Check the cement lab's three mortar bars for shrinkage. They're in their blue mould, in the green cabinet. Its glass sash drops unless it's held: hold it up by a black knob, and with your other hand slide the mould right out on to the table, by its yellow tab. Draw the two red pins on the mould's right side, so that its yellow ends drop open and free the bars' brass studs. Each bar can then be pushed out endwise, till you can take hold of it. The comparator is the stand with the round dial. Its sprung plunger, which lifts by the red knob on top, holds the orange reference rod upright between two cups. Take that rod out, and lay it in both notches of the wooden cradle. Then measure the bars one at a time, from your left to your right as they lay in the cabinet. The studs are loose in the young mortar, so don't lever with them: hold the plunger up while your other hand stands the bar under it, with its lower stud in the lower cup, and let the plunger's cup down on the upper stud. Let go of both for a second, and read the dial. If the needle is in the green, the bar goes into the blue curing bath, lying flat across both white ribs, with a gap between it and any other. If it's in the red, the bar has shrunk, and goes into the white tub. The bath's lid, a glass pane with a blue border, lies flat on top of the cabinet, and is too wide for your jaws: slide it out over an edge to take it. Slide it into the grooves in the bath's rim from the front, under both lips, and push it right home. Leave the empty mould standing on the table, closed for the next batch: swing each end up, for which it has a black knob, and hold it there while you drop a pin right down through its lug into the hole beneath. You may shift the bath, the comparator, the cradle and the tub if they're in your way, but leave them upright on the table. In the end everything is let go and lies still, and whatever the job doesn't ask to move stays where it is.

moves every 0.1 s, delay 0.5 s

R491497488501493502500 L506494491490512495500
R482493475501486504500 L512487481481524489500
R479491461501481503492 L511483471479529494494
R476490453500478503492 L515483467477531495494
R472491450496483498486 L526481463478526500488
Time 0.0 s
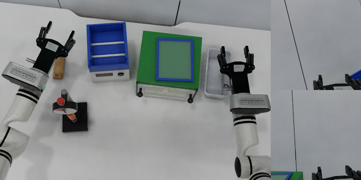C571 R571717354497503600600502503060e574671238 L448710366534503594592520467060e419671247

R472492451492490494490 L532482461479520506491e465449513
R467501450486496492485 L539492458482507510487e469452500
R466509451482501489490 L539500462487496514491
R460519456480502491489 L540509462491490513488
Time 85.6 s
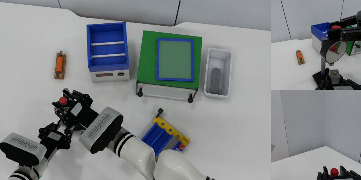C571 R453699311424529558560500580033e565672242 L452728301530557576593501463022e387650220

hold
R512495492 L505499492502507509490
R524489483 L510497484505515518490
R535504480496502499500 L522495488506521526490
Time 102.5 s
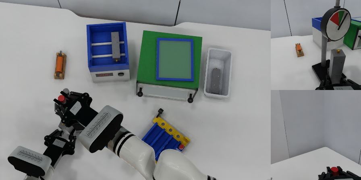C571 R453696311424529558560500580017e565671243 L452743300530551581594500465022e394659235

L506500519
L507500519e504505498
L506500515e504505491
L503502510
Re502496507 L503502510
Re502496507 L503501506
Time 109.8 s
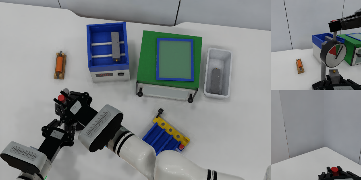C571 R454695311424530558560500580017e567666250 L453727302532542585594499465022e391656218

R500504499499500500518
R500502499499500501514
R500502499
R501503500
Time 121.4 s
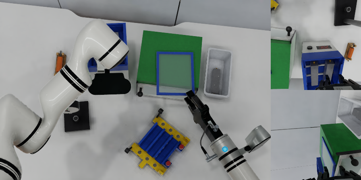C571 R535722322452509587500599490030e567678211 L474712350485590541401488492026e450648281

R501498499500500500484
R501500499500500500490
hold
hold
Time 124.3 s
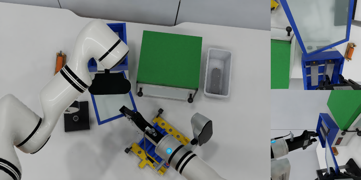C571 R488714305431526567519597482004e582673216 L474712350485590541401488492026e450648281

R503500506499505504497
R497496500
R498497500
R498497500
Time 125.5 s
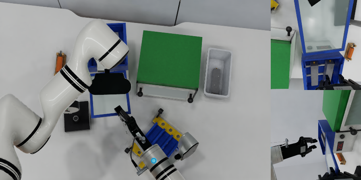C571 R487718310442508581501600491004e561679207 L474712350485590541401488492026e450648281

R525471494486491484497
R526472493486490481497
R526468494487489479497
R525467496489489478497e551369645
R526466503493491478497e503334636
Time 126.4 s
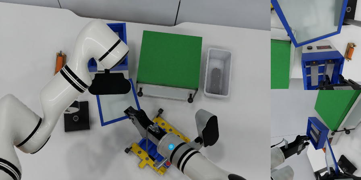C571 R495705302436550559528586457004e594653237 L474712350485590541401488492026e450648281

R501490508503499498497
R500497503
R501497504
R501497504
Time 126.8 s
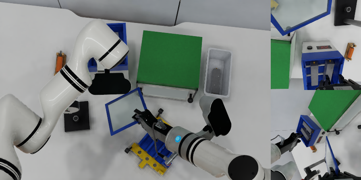C571 R502698303444565552544576452004e592616265 L474712350485590541401488492026e450648281

R500497503
R500498503
R500499502
hold
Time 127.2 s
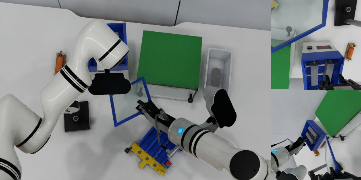C571 R502696304444565552545576454004e589608267 L474712350485590541401488492026e450648281

hold
R491509505507506506497
R482519508513511513497
R477533499512511517497e506622463
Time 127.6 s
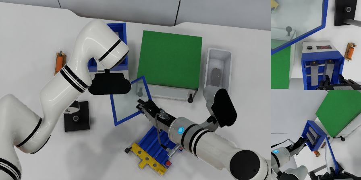C571 R502696304445564553546576454004e590616266 L474712350485590541401488492026e450648281

R477537497512509517497e500617440
R481539499513510517497
R480539499514509516497
R479536498514507513497
R479531499514506511497e437542460
R485516499509503506497e459523475
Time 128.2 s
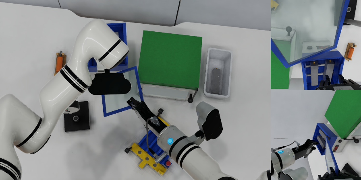C571 R495703310443537573524593471004e587646256 L474712350485590541401488492026e450648281

R492507496
R498499499
hold
hold
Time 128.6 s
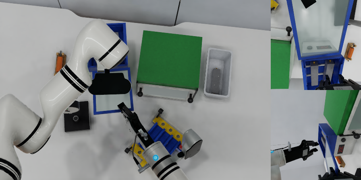C571 R488716312446508584501600492004e576671238 L474712350485590541401488492026e450648281

hold
hold
hold
hold
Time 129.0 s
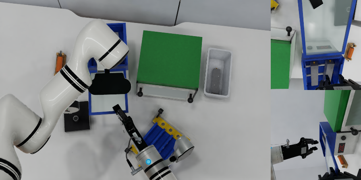C571 R486718311447506584501600494004e568675234 L474712350485590541401488492026e450648281

R500499505
R501499510
R501500513
R500502513e497502495
R499503511e495504492
R500507507
R499505508
R498502510
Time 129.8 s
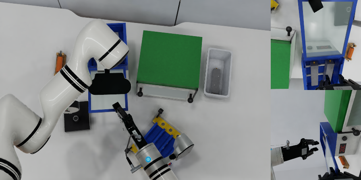C571 R486718314447506585500600493004e567675234 L474712350485590541401488492026e450648281

R499501511e496501499
R499501511e496501498
R499502509
R499501510
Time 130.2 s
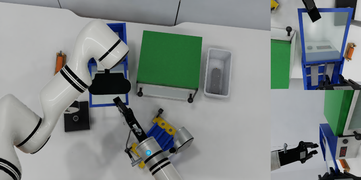C571 R486719318447505585500600494004e565675234 L474712350485590541401488492026e450648281

R499501507499500500535
R500501503499500500535
R500501501500500500527
R501501501500500500508
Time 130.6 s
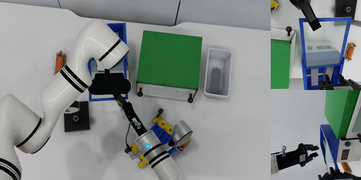C571 R486719322447505585500600494004e563675234 L474712350485590541401488492026e450648281

hold
hold
hold
hold
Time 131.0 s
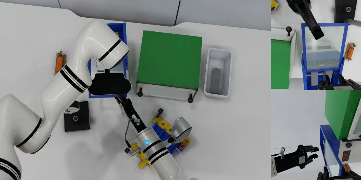C571 R485719324447505585500600493037e562675235 L474712350485590541401488492026e450648281

hold
hold
hold
hold
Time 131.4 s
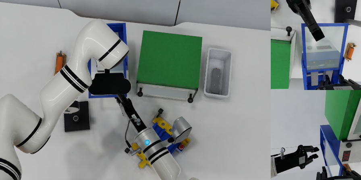C571 R485719324447506584500600493038e563675235 L474712350485590541401488492026e450648281

R507500491
R513500482
R510502483498499498494
R504502487497498497494
R495502491496495497486
R490504495496494495489
R486503497496493494482e507499498
R484502496495493495488e505499499
R485504495495493495482
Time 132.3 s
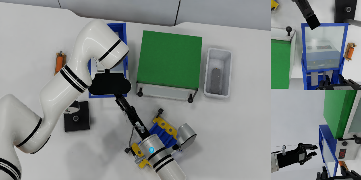C571 R487719317445509583503600492033e568675232 L474712350485590541401488492026e450648281

R485504496495492495488
R491500498497495497500
R497498499
R499499507
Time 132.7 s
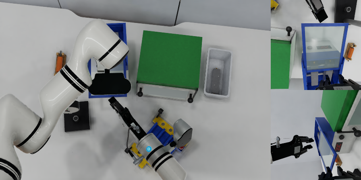C571 R482722315438519576512598486013e572674232 L474712350485590541401488492026e450648281

R500500515
R498497521
R496496523
R496495525
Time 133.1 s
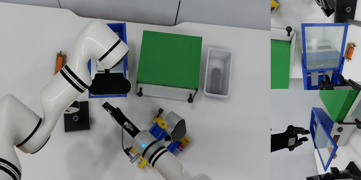C571 R478722314434525570518597482000e573673234 L474712350485590541401488492026e450648281

R496495525
R496495526
R495497527
R495497526
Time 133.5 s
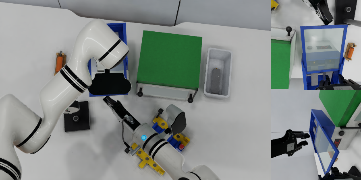C571 R478723321434526571517597480000e571671240 L474712350485590541401488492026e450648281

R494497523
R495497515
R496497509
R496498506
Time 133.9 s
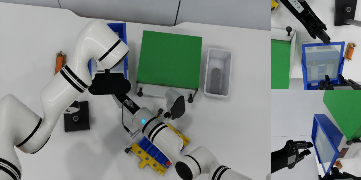C571 R478722332434526571517597480000e567667249 L474712350485590541401488492026e450648281

R497499506
R497499502
R499498501
R500498499
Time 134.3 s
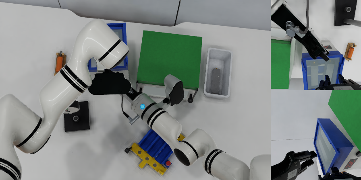C571 R478722339434526571517597481000e562664255 L474712350485590541401488492026e450648281

R500498497
R506497492
R512495489
R519492487
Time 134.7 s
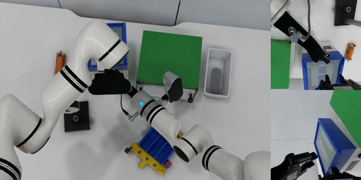C571 R477722340434526570518597482000e561663256 L474712350485590541401488492026e450648281

R523491485
R516495491
R508499498
R501499500
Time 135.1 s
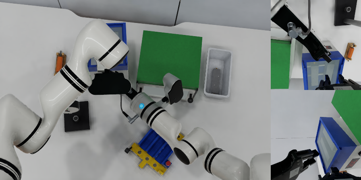C571 R478720337434525570518597483000e565664254 L474712350485590541401488492026e450648281

hold
hold
hold
hold
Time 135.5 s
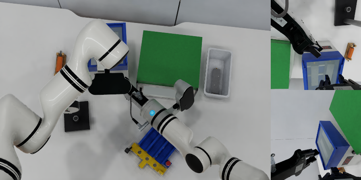C571 R484718333434525571518597482000e574664250 L474712350485590541401488492026e450648281

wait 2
R515497495501494498500
R530494490502488496500
R552490489507484490500 L509502488501505499500
R560487483510482488500 L519505476502511497500
R560491474511484485514e547460495 L529514462502517496500
R556494466511487484506e547468480 L533519456503520496500e475526479
R550503455509492482505 L538524454502521495500e475521480
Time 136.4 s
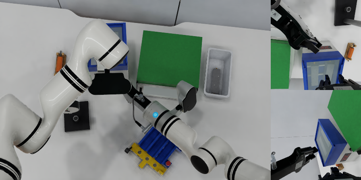C571 R488718329428527565520596482000e580659252 L474712350485590541401488492026e448650280

R546509451510495480500 L537526458503521495500
R535515444509498480500 L540529463503520495500
R529522442509500478500e526519414 L543532464503520495500e490511486
R520530437507501477508 L543532469503519495500e492505493
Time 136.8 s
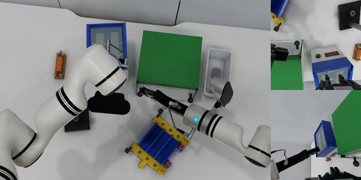C571 R509714317420534550540592502008e597644251 L486716337500589547401492514026e443658274

R515535438508502476508 L540533473503519497500
R509536444508498475512 L532529484503516497500
R508536453510494473508 L526525489502513497500
R516524490513485476508 L512514497501506499500e499494508
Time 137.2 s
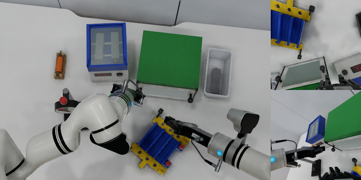C571 R522718296430549552566572521005e608643227 L502727321520586548409498542026e437666266

R524514519513479479505 L504504498e499492511
R523510537513482479500e513500540 L501498502
R514512534509489481500
R502506520505496491500
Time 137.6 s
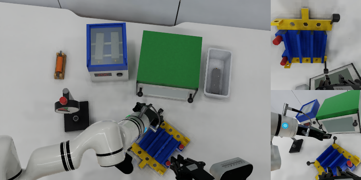C571 R528733274451565558587534535019e604654198 L516739313535582544422499563026e435667264

R498500508 Le498496504
Le498496504
hold
hold
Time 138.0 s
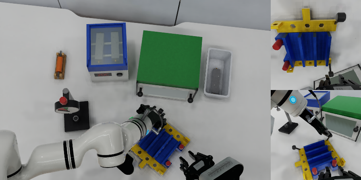C571 R537739283458571557582503557023e603655200 L517740313536582544423499564026e436665266

hold
R496506504 L502506504
R493511508 L505513507
R490512511 L507516507
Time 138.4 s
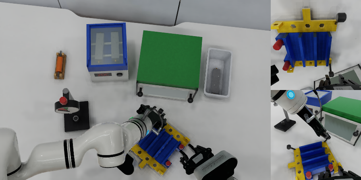C571 R536739285459571558582500558023e602658203 L517740312536582544423499564026e436665267

R489512511 L508515507
R493507506 L505508504e505495506
R496501502 L502502501e501495506
R498500500500499500477 L501499501501501500473
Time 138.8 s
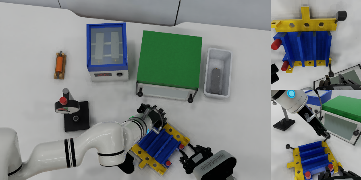C571 R536741287460571558582500557023e601659204 L517743314536582544423499564026e437665267

R499500500500499500477 L499500501501500500473
R500500500499500500488 L499501500500500500485
R500500500499500500488 L499501500500500500488
R500500500500500500488 L499500500500500500488
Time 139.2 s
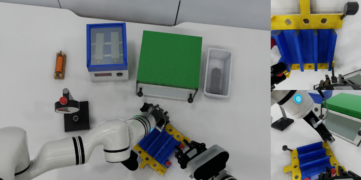C571 R533744290459570558582500557023e599662207 L520746316536582544423500564026e440664268

L499500500500500500488
hold
hold
hold
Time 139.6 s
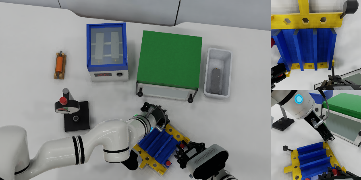C571 R533744290459571558582500558014e599662207 L520746316536582544423500564013e440664268

hold
R500495500
R500489500
R500486500
R501486500
R501482500 Le500493508
R501477500 Le500492510
